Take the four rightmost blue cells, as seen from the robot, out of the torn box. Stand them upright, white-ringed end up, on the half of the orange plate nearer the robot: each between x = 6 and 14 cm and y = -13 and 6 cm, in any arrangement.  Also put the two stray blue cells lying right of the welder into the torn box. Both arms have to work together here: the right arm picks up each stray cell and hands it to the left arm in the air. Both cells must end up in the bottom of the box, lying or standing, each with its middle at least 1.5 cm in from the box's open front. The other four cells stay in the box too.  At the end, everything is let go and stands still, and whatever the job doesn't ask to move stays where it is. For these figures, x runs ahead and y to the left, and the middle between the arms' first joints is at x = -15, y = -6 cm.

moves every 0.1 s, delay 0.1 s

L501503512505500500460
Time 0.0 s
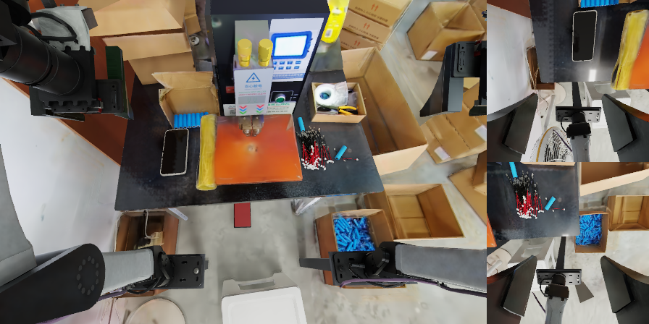C567 R595585314499588547600500502087 L436588312498590544600500504087

L503505523511499499460
L509518537517499497460
L516523546524500496460
L524531553529501494466
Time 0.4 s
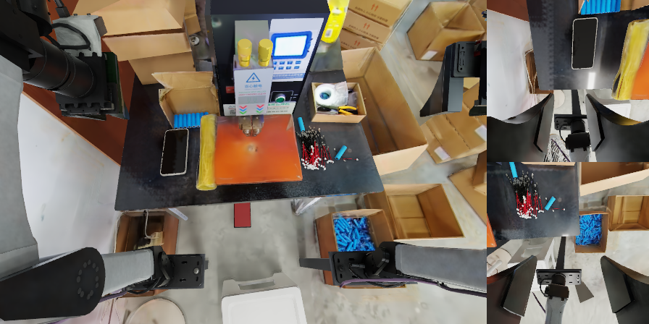C567 R595585314499588547600500502087 L437596317498588547600499504032

L529534561534501492485
L530536565535501491500
L530534567536501491500
L528524566540499491500
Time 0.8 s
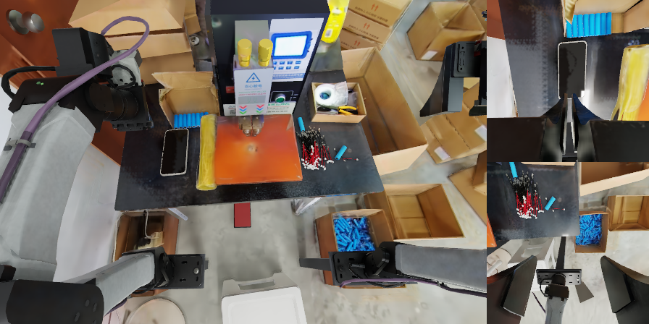C567 R595585314499588547600500502087 L445622329504578562600493503006

L526515565542498490500
L523507559543495490500
L519503556544494490500
L516506545538493491500
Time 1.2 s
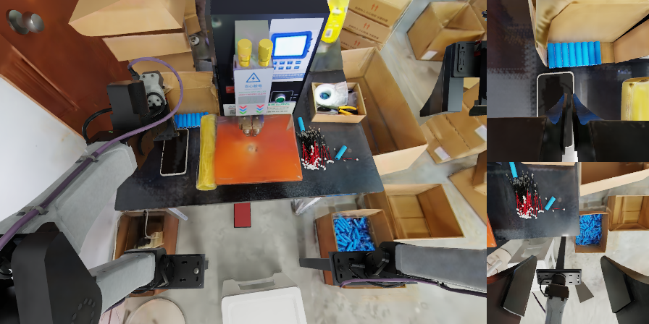C567 R595585314499588547600500502087 L453639340508558581599484502006

L513507537533493492500
L509504527523494495500
L506502519516496497500
L502491515512497498500
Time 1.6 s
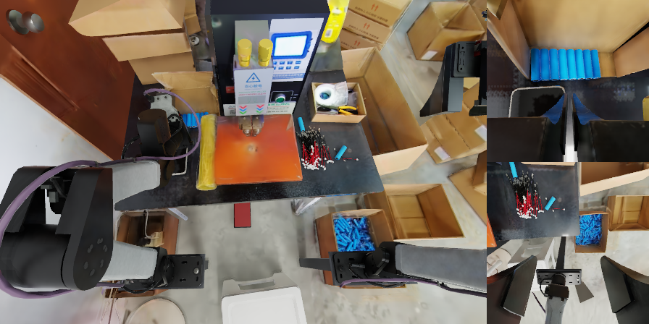C567 R595585314499588547600500502087 L457651344507546588598479503006

L500487512510497499500
L500486509508498499500
L500489507506498499500
L501492505504498499500
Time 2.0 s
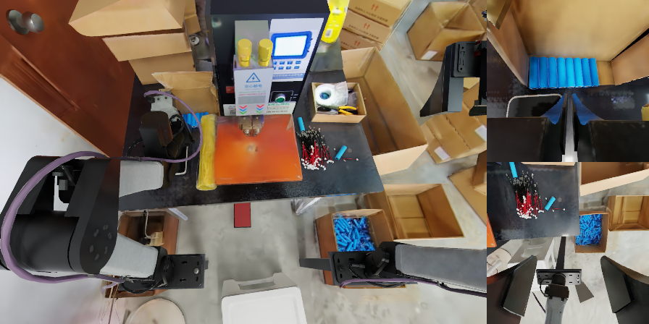C567 R595585314499588547600500502087 L457649346507541591598478503006

L500494504504498499500
L500495503503499500500
L500497502
hold
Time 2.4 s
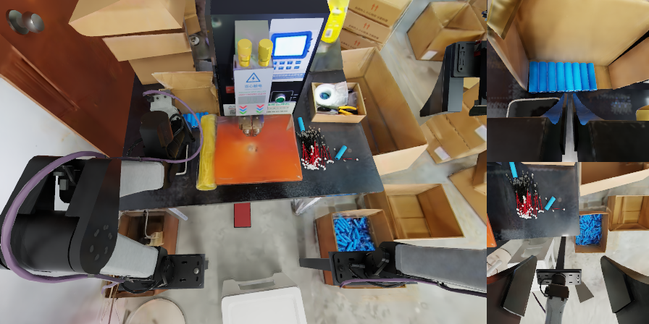C567 R595585314499588547600500502087 L457648347506538592597478503006

hold
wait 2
L501504501497500499500
L502507502495500499500
L504508509492500499500
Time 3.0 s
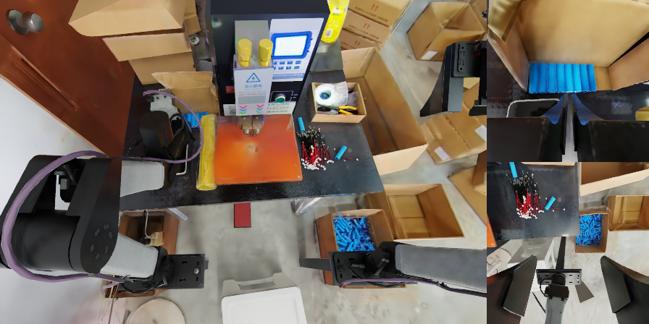C567 R595585314499588547600500502087 L457648347506539592597478504006

L506506516490500499500
L508502523491500499500
L507502523491500499500
L505507518492500499500
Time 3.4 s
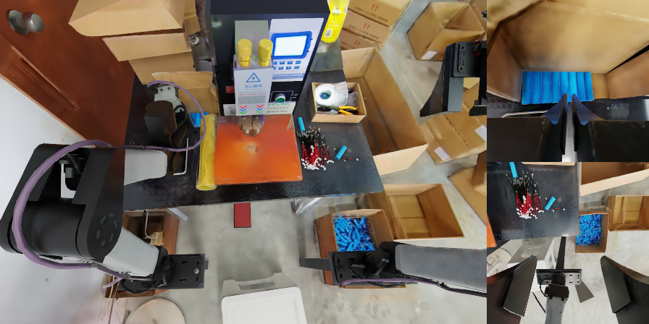C567 R595585314499588547600500502087 L460648354507543590597477504006

L503510514493500500500
L502511510495501500500
L503509509496501500500
L502505507497501500500
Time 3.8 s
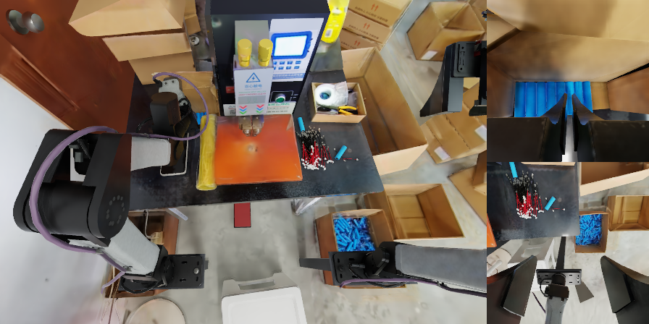C567 R595585314499588547600500502087 L460651358507546588597477505006

L502501507
L502499505
L502499504
L502499503
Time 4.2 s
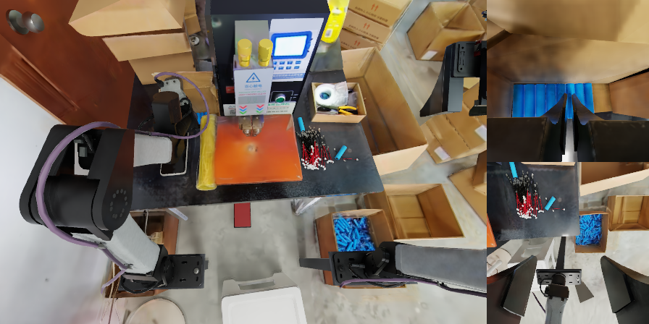C567 R595585314499588547600500502087 L460652359507547588597477505006

L502499503
L502499503
L501499502
hold
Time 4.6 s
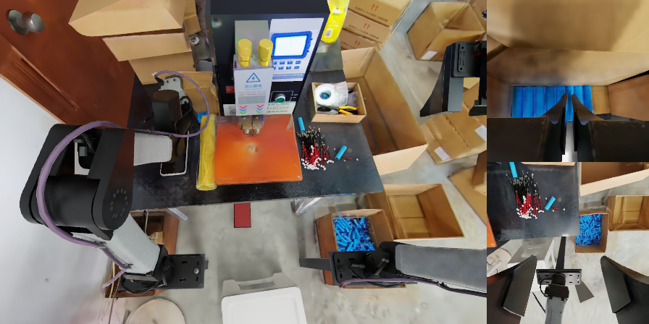C567 R595585314499588547600500502087 L461651360507547588597477505006

L501502499
L501502499
hold
hold
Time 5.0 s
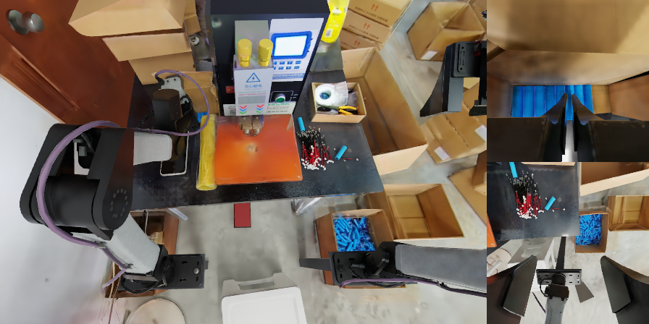C567 R595585314499588547600500502087 L461652359507549587597477506006

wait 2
L501501501
L501503501499500500500
L502504501
L501503501
L501503500
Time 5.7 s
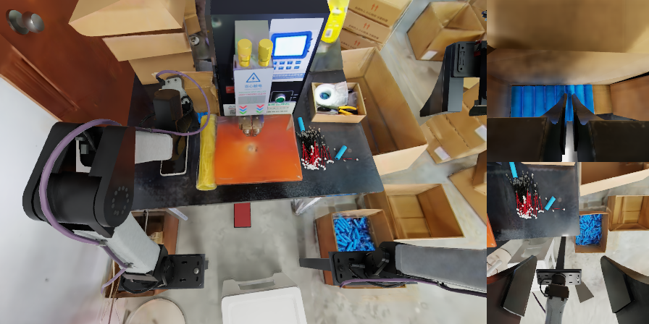C567 R595585314499588547600500502087 L461654359507549587597477506006

L500503500499500500500
L500504500
L500505500
L500506499
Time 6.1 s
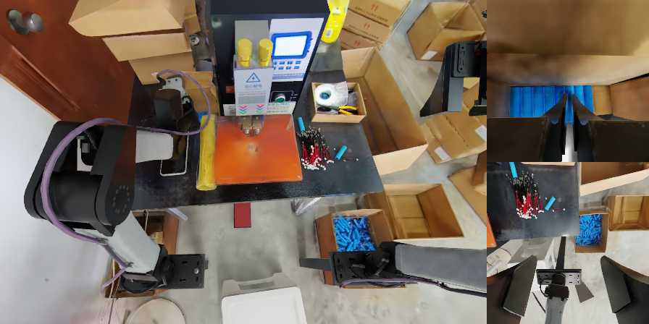C567 R595585314499588547600500502087 L461654360507549587597477505006

L500507498
L500507498
L500500500500500500500
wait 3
L500501500
L500502500
L500502499
L500503498
L500503496
L500503495
L500503493499500500500
L500503492
L500503492
L500503492
L500503492
L500503492
L500503492
L500503493
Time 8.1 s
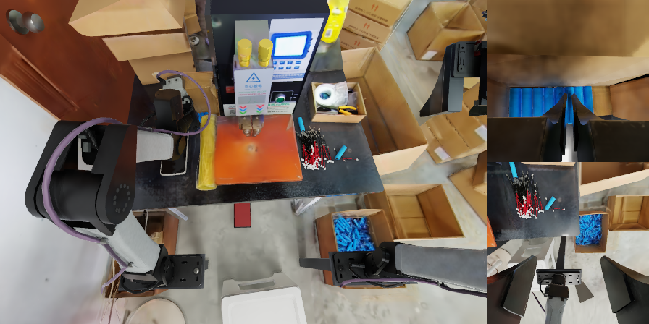C567 R595585314499588547600500502087 L461654360507548587597477505006

L500503493
L500503495
L500503496
L500503497
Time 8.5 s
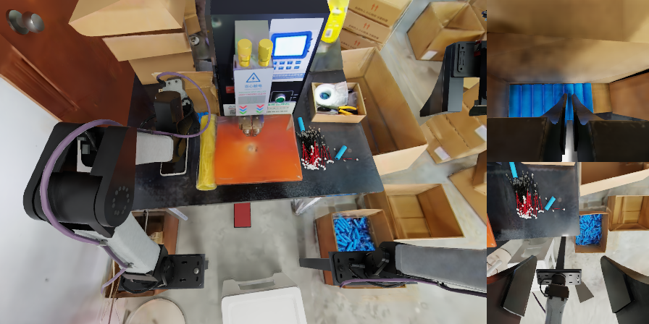C567 R595585314499588547600500502087 L461654359507548587597477505006

L500503497
L500503497
L500503498
L500503498
L500503499
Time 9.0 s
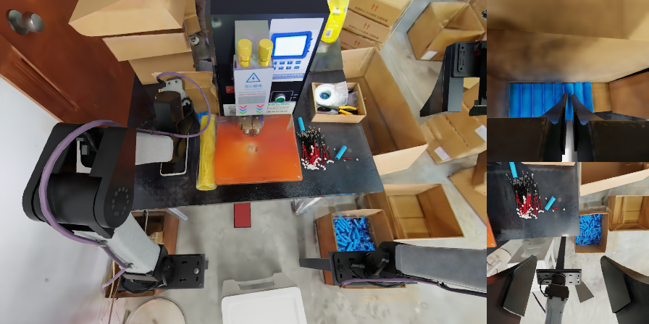C567 R595585314499588547600500502087 L461654359507549587597477505006

L500503499
L500502499
L500502499
L500502499
hold
L501498500500502498507
L502495501501503497507
L502494503501502497505
L500493505
L500493507503501498500
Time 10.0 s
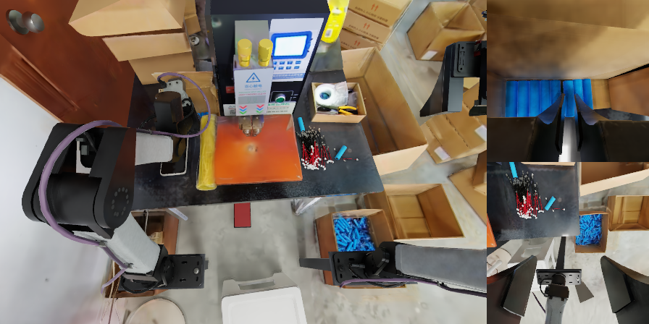C567 R595585314499588547600500502087 L462654358509551586597476504012

L500493508503501499500
L500493508503501499500
L500493508503501499500
L500493508503501499500
L500492508503501499500
L500492508503501499500
L501493508503501499500
L501493507503501499500
L500493507503501499500
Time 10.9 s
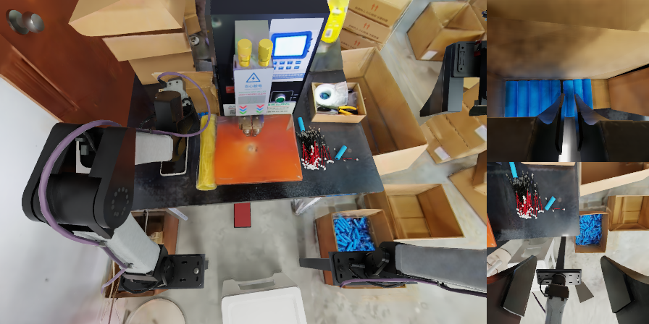C567 R595585314499588547600500502087 L462654358509551585597475504012

L500493507504501499500
L500493507504500499500
L499493507504500500500
L499494506504499500500
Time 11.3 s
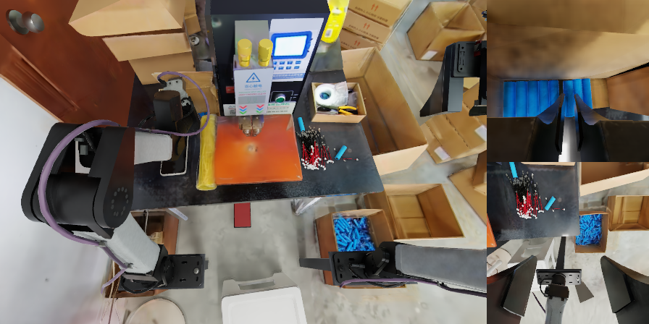C567 R595585314499588547600500502087 L463654358511551585597474503012

L499494506503499500500
L499496505
L499497504
L499498502
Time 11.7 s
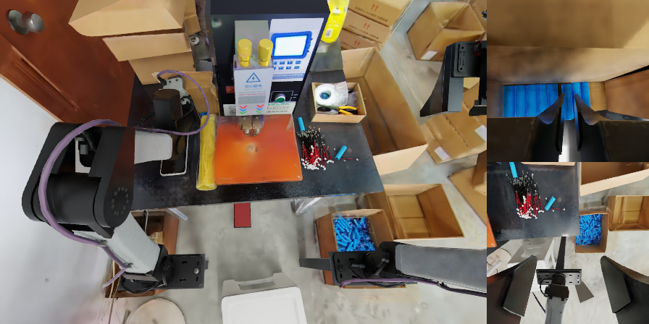C567 R595585314499588547600500502087 L463653359511549586597474502012

L498499501
hold
hold
hold
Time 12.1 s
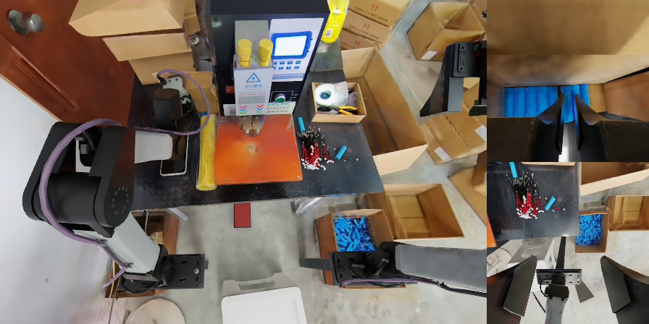C567 R595585314499588547600500502087 L462653360511549587597474502012

L498501500
L498502500
L498503500
L498505499
L499506499498500500500
L500506498
L501506497
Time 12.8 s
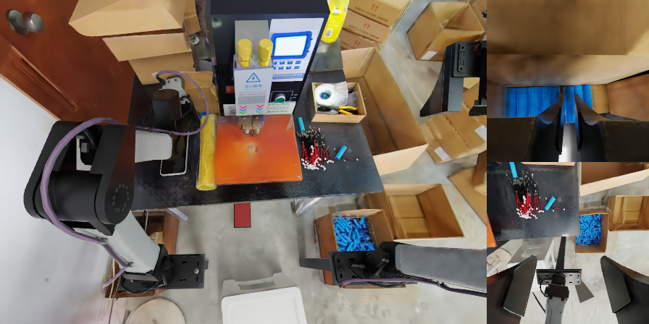C567 R595585314499588547600500502087 L462654360510549586597474503012

L501506496
L501505495
L502505494
L502505492
L502505490
L502506488497501500500
